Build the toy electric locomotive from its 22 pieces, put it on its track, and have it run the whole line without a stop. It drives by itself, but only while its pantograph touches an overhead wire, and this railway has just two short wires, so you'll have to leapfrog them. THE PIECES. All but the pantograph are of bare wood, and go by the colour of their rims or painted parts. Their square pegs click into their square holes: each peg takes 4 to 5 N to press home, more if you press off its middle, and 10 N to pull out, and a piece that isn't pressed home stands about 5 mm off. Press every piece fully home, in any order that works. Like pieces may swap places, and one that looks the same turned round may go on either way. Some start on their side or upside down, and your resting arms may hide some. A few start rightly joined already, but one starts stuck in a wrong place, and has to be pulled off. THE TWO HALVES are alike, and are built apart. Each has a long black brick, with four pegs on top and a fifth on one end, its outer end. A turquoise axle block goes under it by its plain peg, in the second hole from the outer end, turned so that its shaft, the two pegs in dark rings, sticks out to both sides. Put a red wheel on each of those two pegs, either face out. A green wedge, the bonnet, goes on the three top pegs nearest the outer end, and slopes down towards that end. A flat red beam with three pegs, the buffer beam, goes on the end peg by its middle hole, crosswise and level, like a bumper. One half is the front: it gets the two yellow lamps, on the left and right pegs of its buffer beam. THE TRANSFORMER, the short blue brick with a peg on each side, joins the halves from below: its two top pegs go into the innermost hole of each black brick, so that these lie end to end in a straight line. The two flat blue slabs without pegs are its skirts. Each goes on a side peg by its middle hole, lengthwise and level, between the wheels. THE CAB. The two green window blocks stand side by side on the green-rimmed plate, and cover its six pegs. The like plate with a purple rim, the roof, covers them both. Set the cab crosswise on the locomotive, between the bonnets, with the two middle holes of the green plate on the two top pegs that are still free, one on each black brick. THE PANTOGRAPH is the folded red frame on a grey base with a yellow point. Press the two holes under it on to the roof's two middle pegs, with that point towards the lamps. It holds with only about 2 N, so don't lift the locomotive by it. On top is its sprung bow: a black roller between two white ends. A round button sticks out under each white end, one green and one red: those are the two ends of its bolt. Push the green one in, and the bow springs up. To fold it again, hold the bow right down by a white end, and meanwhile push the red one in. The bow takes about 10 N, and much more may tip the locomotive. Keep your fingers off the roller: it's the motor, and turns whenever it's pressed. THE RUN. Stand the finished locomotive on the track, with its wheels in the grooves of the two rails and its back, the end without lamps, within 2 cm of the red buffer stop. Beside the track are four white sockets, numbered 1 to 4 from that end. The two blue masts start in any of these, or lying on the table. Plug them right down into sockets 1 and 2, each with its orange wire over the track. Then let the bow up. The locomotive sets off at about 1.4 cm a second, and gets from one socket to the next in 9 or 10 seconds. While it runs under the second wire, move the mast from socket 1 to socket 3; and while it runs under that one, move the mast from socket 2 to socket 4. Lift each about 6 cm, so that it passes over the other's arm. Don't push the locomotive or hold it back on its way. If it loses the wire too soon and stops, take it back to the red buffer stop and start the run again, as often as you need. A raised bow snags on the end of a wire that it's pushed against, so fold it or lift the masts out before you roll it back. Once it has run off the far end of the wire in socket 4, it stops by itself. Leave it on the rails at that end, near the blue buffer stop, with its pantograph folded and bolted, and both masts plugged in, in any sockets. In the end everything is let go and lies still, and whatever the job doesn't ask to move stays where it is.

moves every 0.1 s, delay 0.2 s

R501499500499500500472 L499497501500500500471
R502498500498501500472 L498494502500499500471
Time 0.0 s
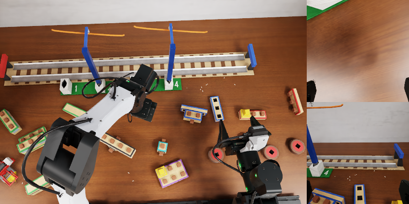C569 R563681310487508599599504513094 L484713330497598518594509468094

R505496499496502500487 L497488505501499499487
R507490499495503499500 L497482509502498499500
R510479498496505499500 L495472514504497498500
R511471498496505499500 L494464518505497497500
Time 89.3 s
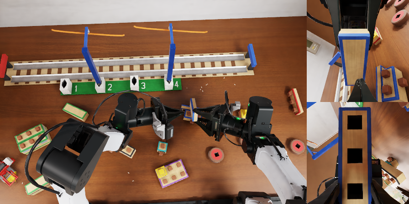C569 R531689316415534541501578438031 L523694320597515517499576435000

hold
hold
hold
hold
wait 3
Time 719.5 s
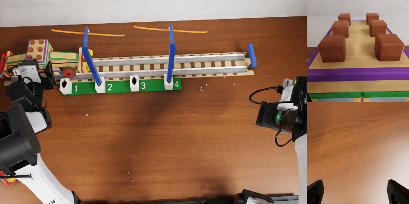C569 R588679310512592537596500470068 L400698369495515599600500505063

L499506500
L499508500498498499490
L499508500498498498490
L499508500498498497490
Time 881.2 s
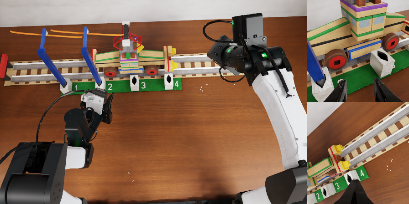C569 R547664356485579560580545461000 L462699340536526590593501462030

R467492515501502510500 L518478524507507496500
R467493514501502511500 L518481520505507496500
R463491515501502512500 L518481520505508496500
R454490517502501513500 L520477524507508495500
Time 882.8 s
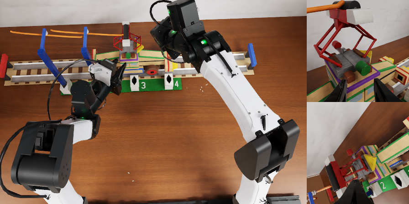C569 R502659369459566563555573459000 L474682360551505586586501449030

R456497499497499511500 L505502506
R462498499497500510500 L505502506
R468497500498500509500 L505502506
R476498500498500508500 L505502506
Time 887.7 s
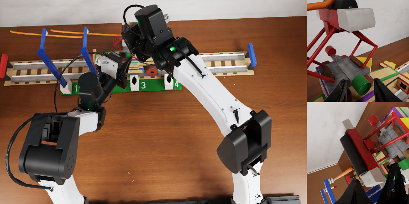C569 R479662368446559560539581456000 L478683366552506585585501448030

L498500500500499500482
L498500500500500500482
L498500500500500500482
hold
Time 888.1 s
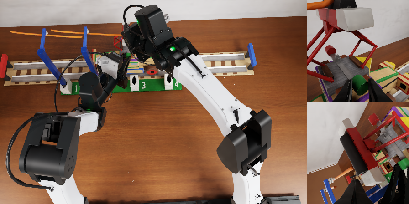C569 R479662368446559560539581456000 L479683366552506585586500448019

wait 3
R501515500498500499500
R501530499496500497500
R502533498495500497500
R503536498495500496500
R506551494491500493500
R508566492488501491500
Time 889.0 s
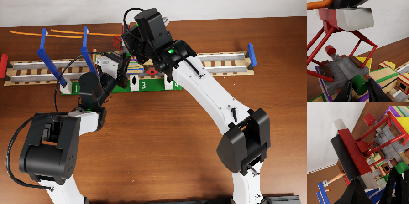C569 R478665369446558561539581457000 L479683366552506585586500448019

R508569492487501490500
R510581490485501489500
R510577490485501489500
R510573490485501489500
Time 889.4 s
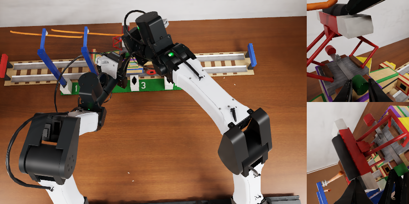C569 R478667369445556561538583458000 L478683366551506586586500449019

R511581489484501488500
R511579489484501488500
R511576489484501488500
R511572489485501488500
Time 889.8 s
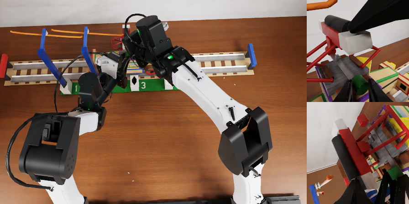C569 R478670369445557561538582458000 L478683366551506586586500449019

R511570489485501488500
R512580487484501488500
R512579487484501488500
R512576487484501488500
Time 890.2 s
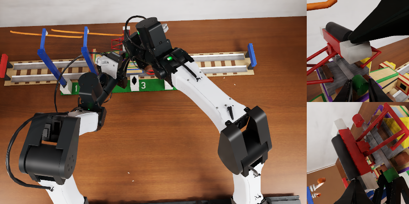C569 R478672369445557561538582458000 L478683366551506586586500449019

R512572488484501488500
R512570488484501488500
R512570488484501488500
R513577486484501487500 L501500499
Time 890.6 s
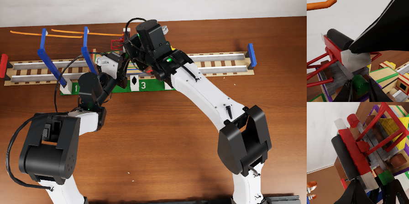C569 R478674369445557561538582457000 L478683366551506586586500448019

R513576486484501488500
R513575486484501488500
R513572486484501488500
R513571486484501488500
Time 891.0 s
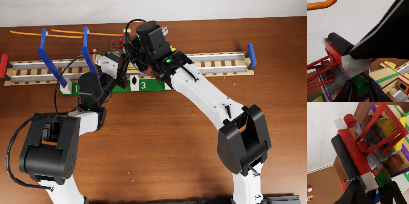C569 R478675369445558561538582457000 L478683366552506585586500448019

R513570486484501488500
R513570486484501488500
R513569486484501488500
R513570486484501488500
R513569486484501488500
R513569486484501488500
R513569486484501488500
R513569486484501488500
R514576485484501487500 L499500498500502500490
R514575485484501487500
R514575485484501487500 L501500498
R514573485484501487500
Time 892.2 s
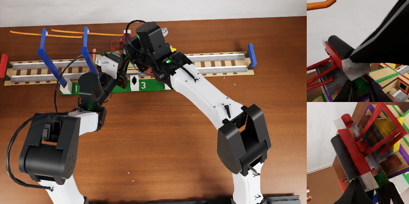C569 R478677369446558561539581457000 L478683366552506585586500448019

R514572486484501488500
R514572485484501488500
R514572485484501488500
R514572485484501487500
R514572485484501487500
R514572486484501487500
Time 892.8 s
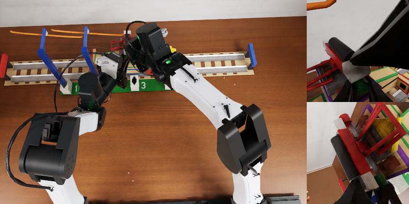C569 R478677369445558560539581457000 L478683366552506585585500448019

R514572486484501487500
R515572486484501487500
R515572486484501487500
R515571486484501487500
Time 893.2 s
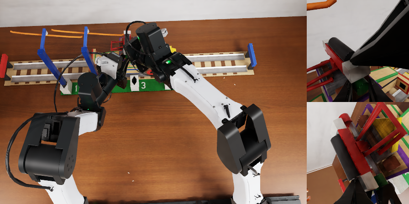C569 R478677369445558560539581457000 L478683366552506585585500448019

R500500500500500500500 L500500500500500500490
hold
R501505499
R503510499497501498500
R504516498496501497500 L502500500
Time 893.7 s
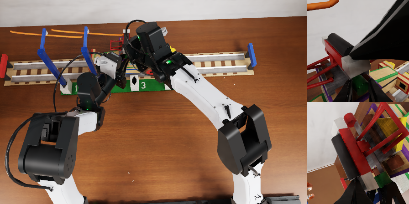C569 R477675369444556561537583458000 L478683366553506585585500447019

R505520498495501496500
R505523499495501495500
R505525499494501495500
R505528499494501495500
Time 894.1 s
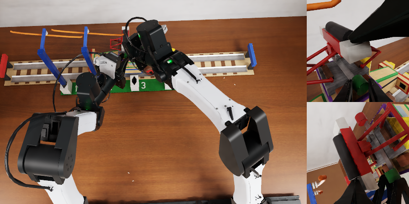C569 R477671369443553562536585461000 L477683366553506585585500447019

R505529498494501495500
R505530498493501494500
R505531498493501494500
R505532499493501494500
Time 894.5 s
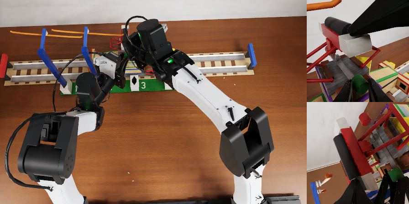C569 R477670369442552562535585461000 L477683366552506585585500448019

R505532499493501494500
R505533499493502494500
R505533499493502494500
R505534498493502494500
